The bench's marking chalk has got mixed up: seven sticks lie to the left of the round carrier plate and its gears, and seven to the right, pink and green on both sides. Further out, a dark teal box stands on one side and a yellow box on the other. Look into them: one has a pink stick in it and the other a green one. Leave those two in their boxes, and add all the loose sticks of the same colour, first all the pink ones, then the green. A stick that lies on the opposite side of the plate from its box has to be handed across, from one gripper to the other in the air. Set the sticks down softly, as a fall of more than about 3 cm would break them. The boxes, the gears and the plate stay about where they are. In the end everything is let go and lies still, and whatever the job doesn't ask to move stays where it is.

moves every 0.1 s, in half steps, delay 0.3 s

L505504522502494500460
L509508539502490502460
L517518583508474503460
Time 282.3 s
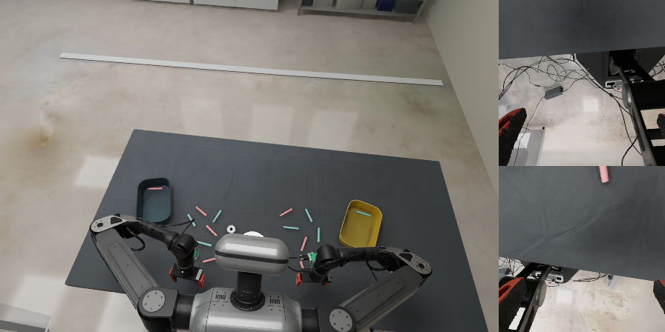C556 R565806314494599487600507501098 L447801314497595470597496478091

L525524614513460504465
L529526633517446506478
L533528635517438506491
L536528637519436506500
L536528637521436507500
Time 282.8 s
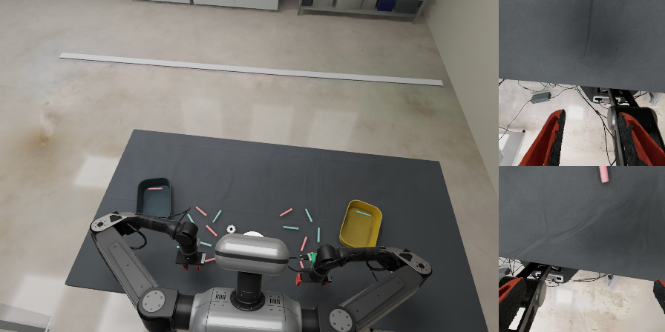C556 R565806314494599487600507501098 L451806338501598479599502511031

L537532634519438506500
L537538634517442506500
L533544617515456504500
L533550597510468503500
L525550555504482499500
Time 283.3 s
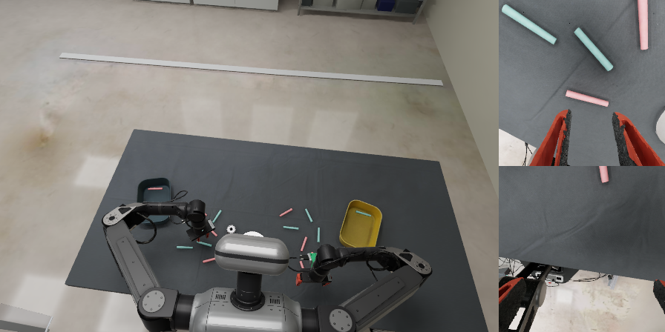C556 R565806314494599487600507501098 L457813370500600496580502560030

L518542528502492498500
L511524507
L506512501
L504502499
L504502498
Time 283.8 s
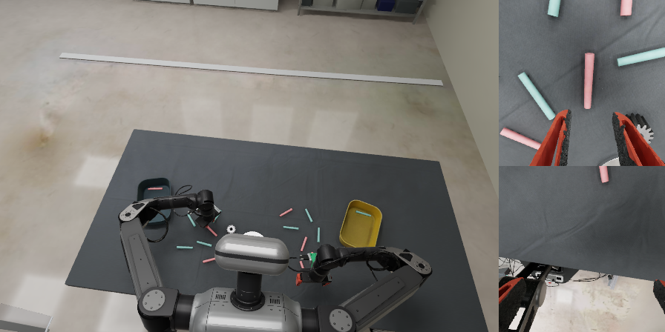C556 R565806314494599487600507501098 L461822385499600502569500572030

L504502498
L504502498
L502502498
hold
hold
hold
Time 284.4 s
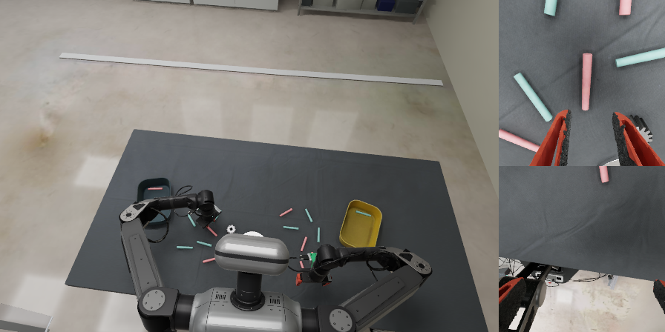C556 R565806314494599487600507501098 L461823385500600502569499572030

L501516496
L503532492
L503556490
L503570492498502500500
L503566494
L503556496
L504536501
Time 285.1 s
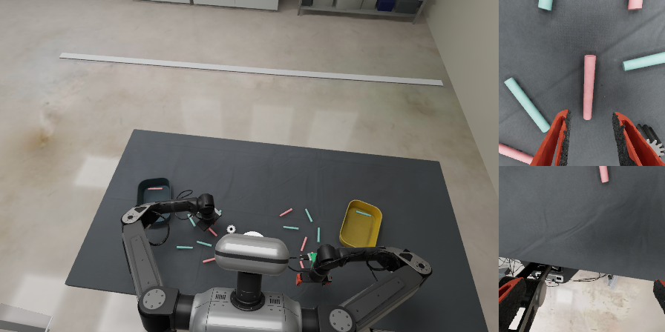C556 R565806314494599487600507501098 L461832384500600502570499571030

L504524499
L504510501
L502502502
L502500502
hold
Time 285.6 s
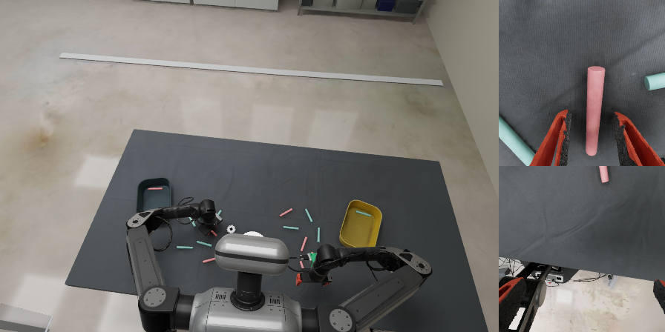C556 R565806314494599487600507501098 L462841383500600501570500571030

L502500502500500500470
L502500502500500500470
L502500500500500500484
L500500500500500500492
L500500500500500500492
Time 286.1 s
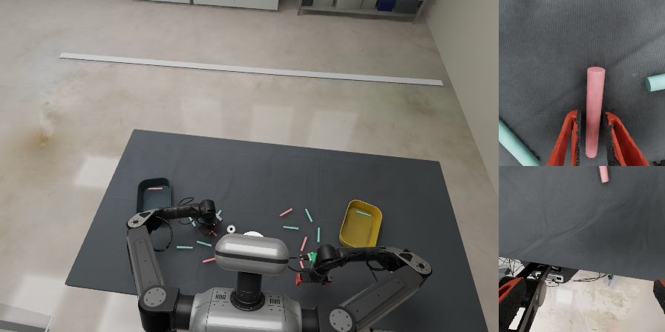C556 R565806314494599487600507501098 L462841383500600501570500571009

L500498500500500500492
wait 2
L496476502
L492452503
L454420518502510502492
L410400536502518504492
L367414551502526504492
L350434556502530504492
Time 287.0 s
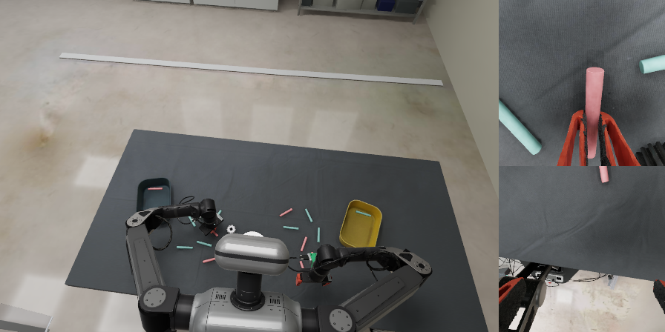C556 R565806314494599487600507501098 L460831384502600500575499566009

L344458554501532504492
L344470554500534502492
L346474556502532500492
L346474554502532500492
L357478549502524502492
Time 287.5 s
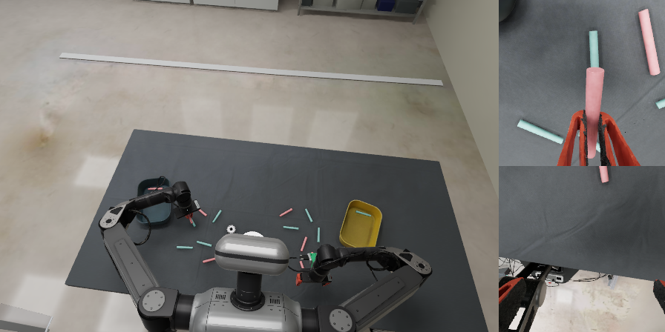C556 R565806314494599487600507501098 L426819396500600500594500534009

L373480547502518502492
L410484534500510500493
L439486524500502500492
L471492512
L488494504
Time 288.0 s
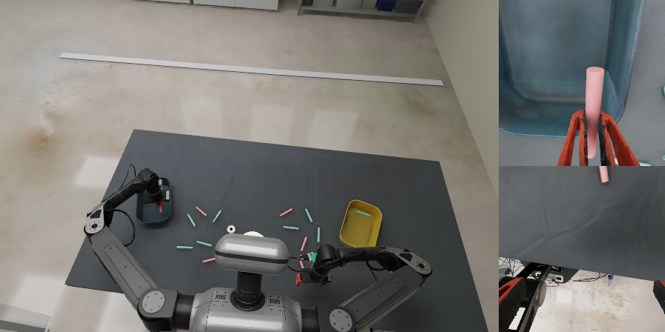C556 R565806314494599487600507501098 L398815406499600500599501514009

L500496500
L500496500
L500496500
L500496500
hold
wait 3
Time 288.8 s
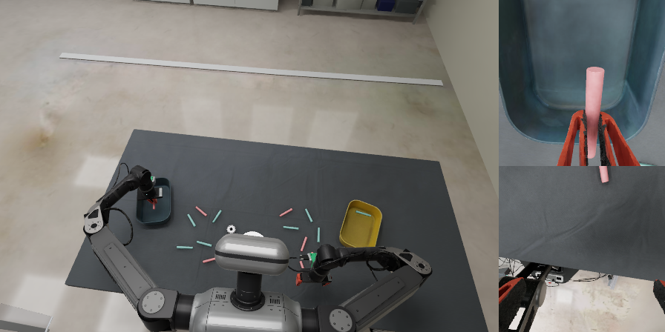C556 R565806314494599487600507501098 L395814408500600500599500514009

L504508516502502500492
L510516531
L524542559506502501492
L537562582510504501492
L537584568506504501492
L532592546
L521586522
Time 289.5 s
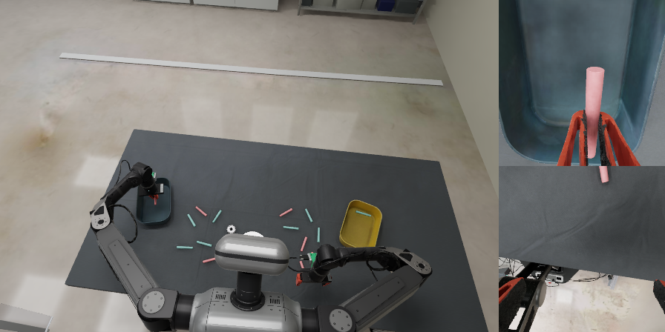C556 R565806314494599487600507501098 L396819418499600505599500513009

L517576506
L512554498
L506538497
L504520499
L504512499
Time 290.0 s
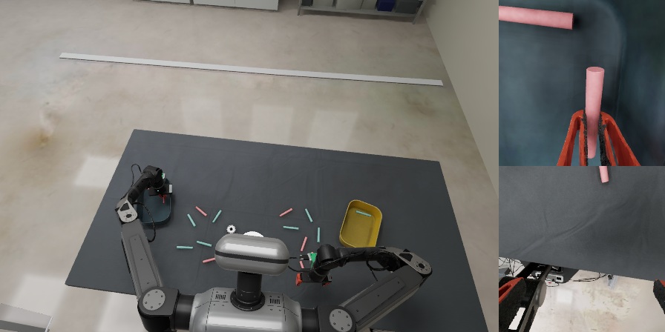C556 R565806314494599487600507501098 L400836424499600506599501512009

L504508499
L504508499
L504508499
L504508498
L502506498
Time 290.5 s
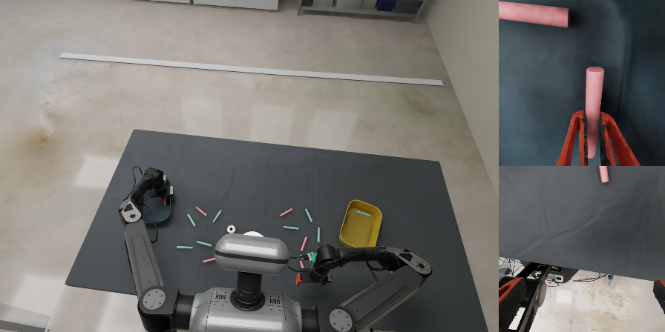C556 R565806314494599487600507501098 L400838425499600506599501512009

hold
hold
hold
L500500500500502500514
L500500500500502500511
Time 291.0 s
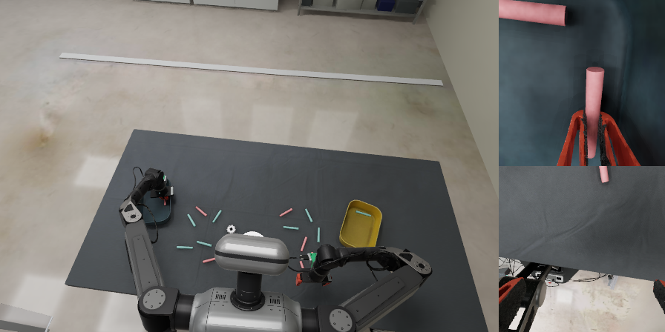C556 R565806314494599487600507501098 L400839424499600506599501512009

L500500500500500500508
hold
hold
hold
L500478500
L500458500
